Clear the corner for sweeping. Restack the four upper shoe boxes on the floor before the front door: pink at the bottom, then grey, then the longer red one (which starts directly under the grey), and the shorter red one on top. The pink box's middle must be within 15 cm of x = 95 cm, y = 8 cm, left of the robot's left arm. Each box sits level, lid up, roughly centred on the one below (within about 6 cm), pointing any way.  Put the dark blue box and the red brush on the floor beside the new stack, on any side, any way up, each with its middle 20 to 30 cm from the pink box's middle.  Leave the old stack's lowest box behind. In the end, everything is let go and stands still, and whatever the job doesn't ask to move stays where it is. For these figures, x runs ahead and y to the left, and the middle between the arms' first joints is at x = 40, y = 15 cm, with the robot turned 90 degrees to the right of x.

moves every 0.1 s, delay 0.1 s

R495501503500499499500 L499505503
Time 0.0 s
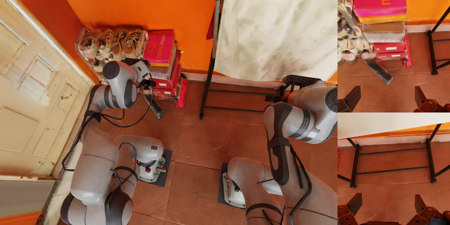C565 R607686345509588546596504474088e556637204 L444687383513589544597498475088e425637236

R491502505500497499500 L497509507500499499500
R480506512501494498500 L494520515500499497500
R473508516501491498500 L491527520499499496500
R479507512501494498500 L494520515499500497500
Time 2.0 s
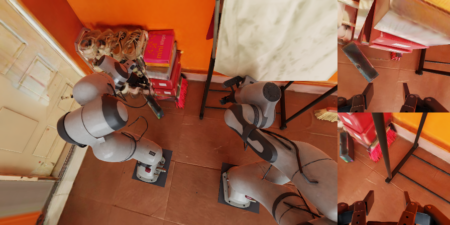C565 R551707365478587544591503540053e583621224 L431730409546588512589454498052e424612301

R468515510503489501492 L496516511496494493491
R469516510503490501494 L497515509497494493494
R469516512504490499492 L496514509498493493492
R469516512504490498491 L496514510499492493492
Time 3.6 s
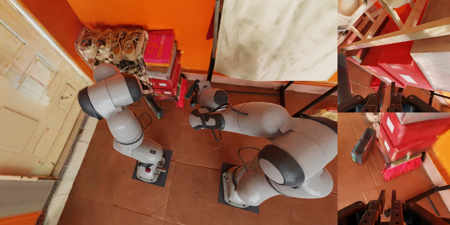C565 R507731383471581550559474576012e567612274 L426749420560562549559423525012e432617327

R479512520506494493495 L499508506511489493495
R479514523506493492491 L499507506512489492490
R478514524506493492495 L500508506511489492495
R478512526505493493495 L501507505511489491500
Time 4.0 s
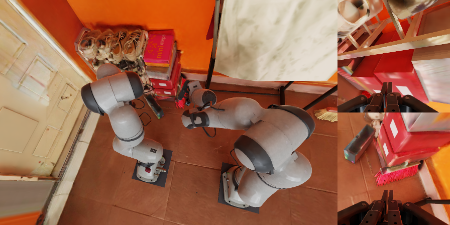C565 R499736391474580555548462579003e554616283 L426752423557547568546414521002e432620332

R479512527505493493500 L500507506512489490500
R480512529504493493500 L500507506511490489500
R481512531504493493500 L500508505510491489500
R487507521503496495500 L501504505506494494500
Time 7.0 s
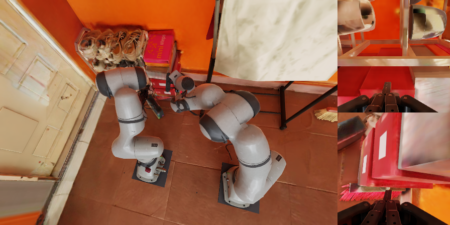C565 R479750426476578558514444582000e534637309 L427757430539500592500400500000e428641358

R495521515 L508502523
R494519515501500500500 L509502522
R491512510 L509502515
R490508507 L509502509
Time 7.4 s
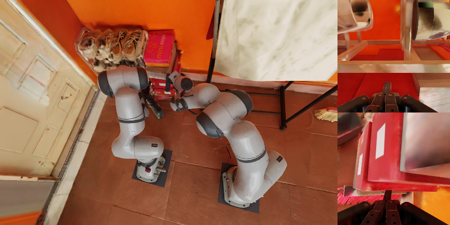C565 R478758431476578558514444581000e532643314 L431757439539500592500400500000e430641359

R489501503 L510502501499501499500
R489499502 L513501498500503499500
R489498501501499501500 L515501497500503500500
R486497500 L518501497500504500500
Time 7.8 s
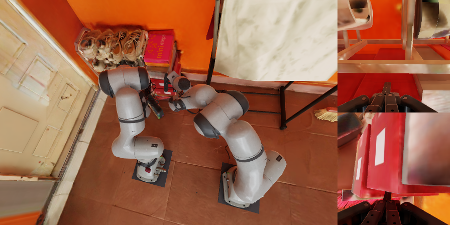C565 R475759432476578558514444582000e530646315 L432758440538500592500400500000e431642359

R485497498 L519500495500504500500
R485496496 L519500492500505500500
R484494491 L518498486500506499500
R483493485 L518497481500506499500
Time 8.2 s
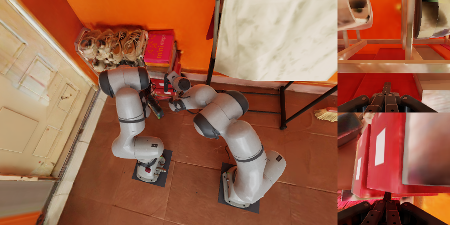C565 R475759432476578558514443581000e530645314 L432758440539500592500400500000e431641359

R483492479501497502500 L518496475500506499500
R484491478501497502500 L519495473501506500500
R487491479501496502500 L522495471501507500500
R488491478501495502500 L522495471501506499500
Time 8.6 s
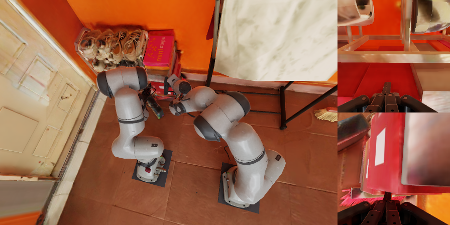C565 R475759425475578557513444582000e530642311 L432757432541500591500400500000e429640358

R490492479502495503500 L524495470501506499500
R492492480502495503500 L527495470501505499500
R494493481501494502500 L528496471501504499500
R494493482501493502500 L529495473501503499500
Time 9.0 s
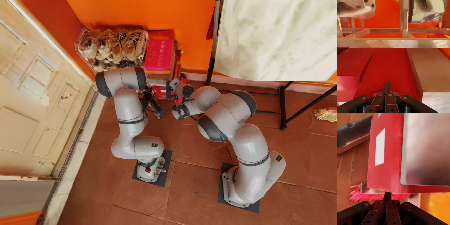C565 R478759417473578556509444582000e534638310 L435757422542500591499400500000e428640357

R496492484501493502500 L531495474501503499500
R497493484501493503500 L531495475501502500500
R497493484501492503500 L532495476502501500500
R498493486501492502500 L533495477
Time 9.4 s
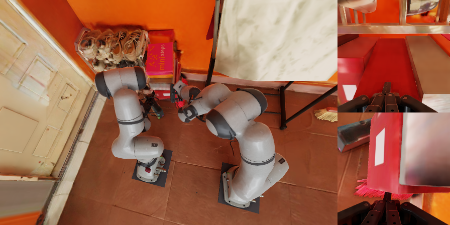C565 R483759411468578554502444583000e541634311 L440757413540500591500400500000e429639356

R493494491501494502500 L528496485501503499500
R489494491501495502500 L524496488501502499500
R489494491501495503500 L524496489
R493495491501495502500 L528496486501502499500
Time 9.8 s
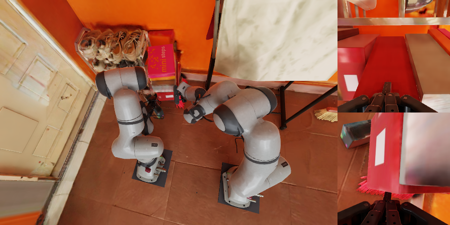C565 R487758408465578552497444583000e548632312 L444757408538499592500400499000e429639357

R491494492500495502500 L526496489501503499500
R487495493500496502500 L522497493
R487496493500496503500 L522497493501503500500e500500500
R489496493501497503500 L523498492501503500500e500501501
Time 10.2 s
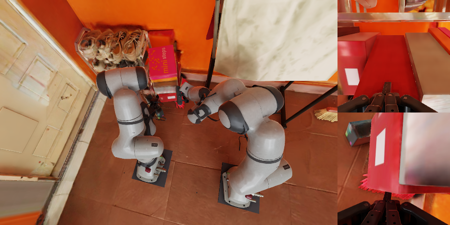C565 R490758407463578550494444583000e552632313 L447757405536499593500400499000e430639357

R488496493501497502500 L522498492501503499500
R486497495501497502500 L520499495501504499500
R485499496500497502500 L519501497501504499500
R485499496500498502500 L518501497501504500500
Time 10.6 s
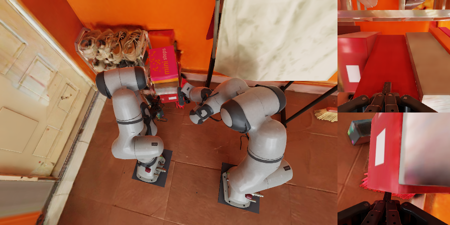C565 R492759406462578550493444582000e554632314 L449757403535499594500400499000e429640357

R484499497 L517500498501504500500
R484498497 L517500498500504500500
R484498497 L517500498500504499500
R484498497 L517500498500504499500
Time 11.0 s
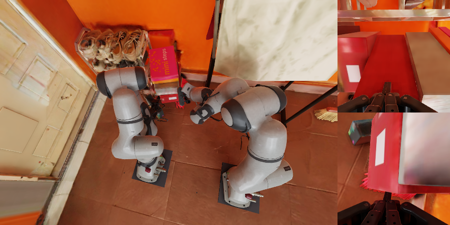C565 R492759406462578550492444582000e555632314 L449758403535499594500400499000e429641358

R484498497 L517500498500504500500
R484498497 L517500498500504500500
R484498497 L517500498500504500500
R484498497 L517500498500504500500
R484498497 L517500498500504500500
R487499498 L514500498500504500500
R490499499 L511500499500503500500
R497500500500500501500 L504501499500502500500
R504500501 L498501499500500500500
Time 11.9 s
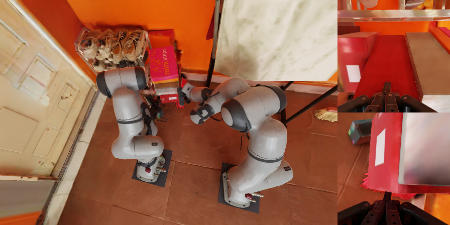C565 R492759406462578550493444582000e555632315 L449758403535499594500400499000e429641358

R507500502 L494501499
R511501502 L491501498
R508495499500501499500 L492499500499501500500
R504490496499501499500 L494498502497501500500e493489490
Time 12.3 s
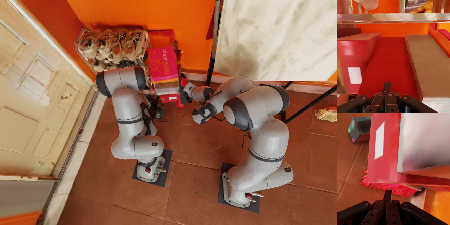C565 R495759406461578550493444582000e558631314 L447758403535499594500400499000e428640357

R506476494498501497500 L493494505494501499500e494477478
R512469495497501496500 L490490507492501498500
R510478497498500497500 L493493504495501498500
R506479498499501495514 L495493504495502497500
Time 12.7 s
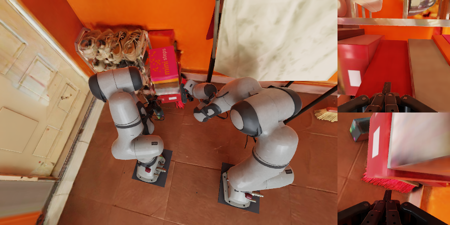C565 R498750405465580549492446584000e561625307 L443755405536505593498400506000e426632350

R503476499500502493500 L494492505493503496500
R504472500500502493500 L492489506493502497500
R503471501500503492500 L493485507493503496500
R505475505501503490500 L495488505491504494500
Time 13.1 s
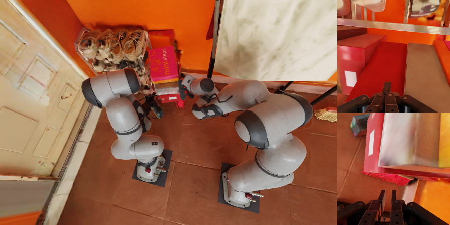C565 R500740405473583549489447584014e561619297 L441752408539511592493401515000e426624339

R501464509503504487508 L492482509490505494500
R499461509503505486508 L492478510489504494500
R500467513502505487515 L496478507489505494500
R498468517502505488509 L496478508489505494500
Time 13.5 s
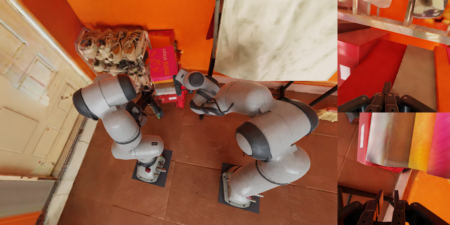C565 R500726408491584553483446583023e559616289 L438744411545520587485406529000e426617325

R494467518501505489516 L495476509490505494500
R493467518500505490509 L496475509490505495500
R491471520498504493517 L497475509490504497500
R490473522496504496510 L497473509489504498500
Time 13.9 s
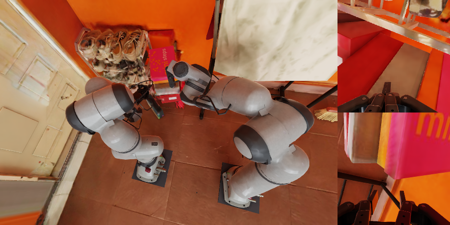C565 R499712415507584554481448583042e557617289 L436734416553527580480412543000e427613311

R489476523493502500518 L500473508489503500500
R488477523492501503510 L500473508490502501500
R488480523489500507518 L500473509491501503500
R489483522487500509509 L501474508491501504500
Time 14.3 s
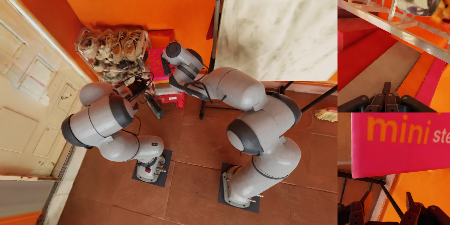C565 R495702424507588546485455588062e553620296 L435723420555538574482419556000e428611298

R488486521486499511518 L500475507491499505500
R489489520486498512510 L502476506491499505500
R490494517486497512516 L502479505491499506500
R492495516486497512508 L501480506492499506500
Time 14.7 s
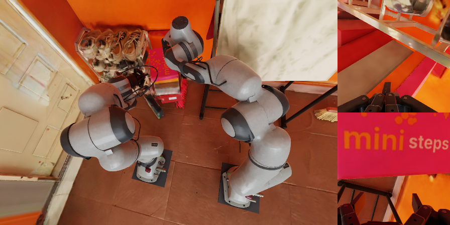C565 R491697432493596529490471595081e552627307 L435713423552551569487425565000e430611289

R494499514487497511507 L502482505492498505500
R495501511488497509500 L502485503492498504500
R497501507492498505500 L500491501495499502500
R498502505494499504500 L500492502496499501500
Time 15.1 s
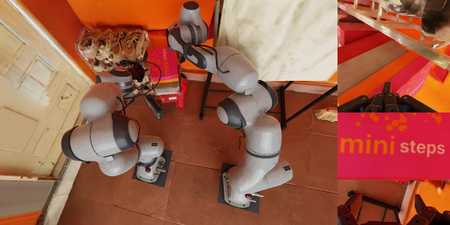C565 R490697437479597512490486598088e552638320 L436706425547561564490432572000e432611285

R498503503494499504500 L501493501495500501500
R501505504494498504500 L502491502495500502500
R501505504496498503500 L501493501496500501500
R499505502497499502500 L501496499496500500500
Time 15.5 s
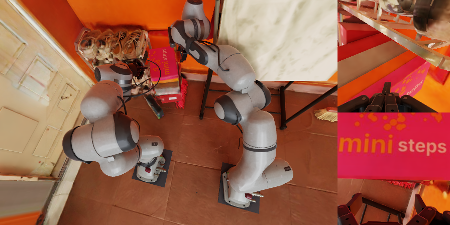C565 R491699439475597504489493599088e552646326 L436703427545565561491436576000e433611285

R500505500497500501500 L501495500496500500500
R501504501 L500496500
R500502501498500501500 L501499500
R499502499 L501499500498500499500
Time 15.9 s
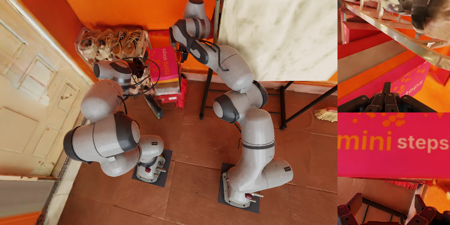C565 R491701440474597501489496599088e551650329 L437701427545568558491439579000e434611285

hold
hold
R499499499
R499498499
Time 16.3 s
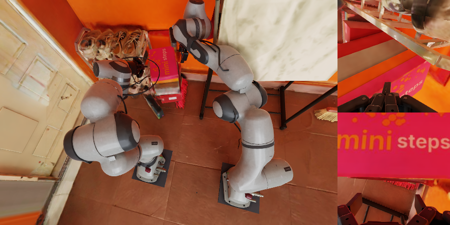C565 R491702440474596500489497599088e551650329 L437701427546568557491440579000e434611285

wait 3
R499503500 L500503501
R499506500 L500505503
R497514500 L501511508
R496519500 L502514513
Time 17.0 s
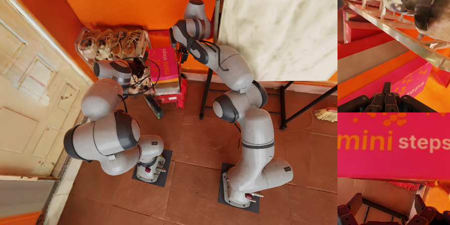C565 R491703439473596499489498599088e551650329 L437703427546569556491441580000e434611287

R495522500 L502518516
R494522500 L502517517
R493516499 L503513513
R492512499 L505509510501501500500
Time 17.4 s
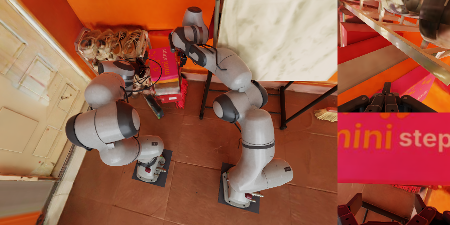C565 R489712439473596499489498599088e551650329 L438710433546569556491441580000e433611296

R491505499 L507503505
R490502499 L508500503
R490500500 L510499501500501499500
R490499499500500501500 L512499501
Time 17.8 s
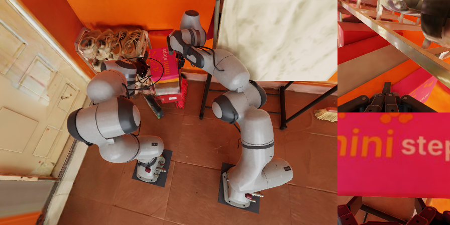C565 R486714439473596499488497599088e550650328 L440711435546569556492440580000e433611299

R489499499 L512499500
R487499498 L513499500
R488496498 L512495500
R488492498 L512492500
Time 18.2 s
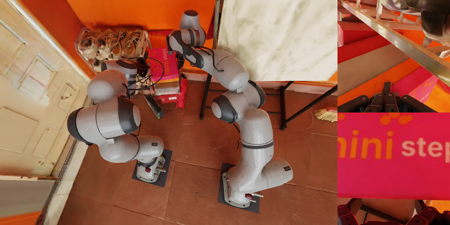C565 R485714439474596499488498599088e550651329 L440711435546569556491440580000e433611299

R488486498 L512486500
R488483498 L512482500500503498500
R488486498 L512484499500503498500
R488490498 L512487499
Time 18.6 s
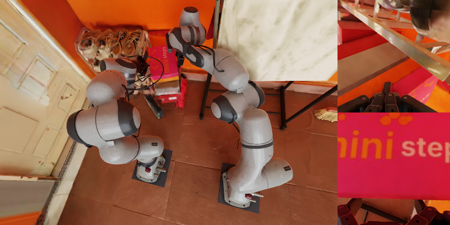C565 R485710439474597499489497599088e549651329 L440707435546569556492440580000e433611297

R488495498 L512492499
R489497498 L512495499
R488498498 L512497499
R488498498 L512497499
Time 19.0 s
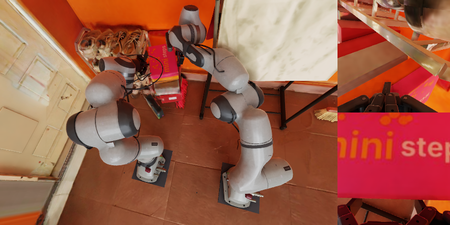C565 R485708439474597499488498599088e549651329 L440706435546569556492440580000e434611296

R488497498e498497498 L512496499
R488497498 L512496499
R488497498 L512496499
R488498498 L512496499
R487498493 L513496495
R485498488 L515496490
R484497476501499502500 L513496477500501498500
R482496468501499503500 L511496468500500498500
R479497462500498503500 L508496462
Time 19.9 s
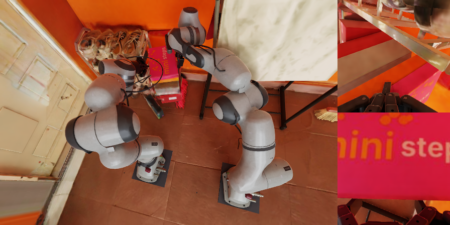C565 R485709434475597500488497599088e551645325 L440706430546569556491440580000e434611290

R477498463500498503500 L506496463500501499500
R477498468500498503500 L506496468
R475498469500499503500 L503496469500501498500
R472497468500499503500 L500496468
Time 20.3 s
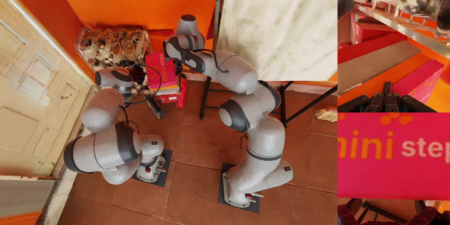C565 R482708421474597499486497599088e553633315 L437706416544569558490440579000e436613275

R470497468500499503500 L498496468500501498500
R468497469 L496496469500501497500
R467497471500499503500 L494496471
R465498472500498502500 L493497472500501498500
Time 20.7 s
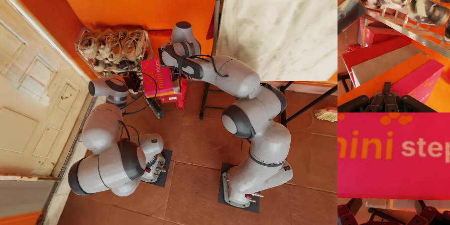C565 R475708409474597498484498599088e553628308 L430706404543569559488440579000e440618263

R464497473 L492497473
R463496473 L491497474500501497500
R463496474501499503500 L490497475500502497500
R462497476501499503500 L489497477500502497500
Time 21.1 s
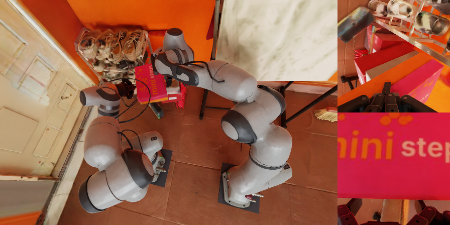C565 R465708399474597497482498598088e551626304 L420706393541569560486440579000e445622255

R461498476 L489498478500502497500
R461498477500499502500 L488499479500502497500e505506492
R460501478 L487501480500502498500e503504494
R460504479 L487503481501502498500
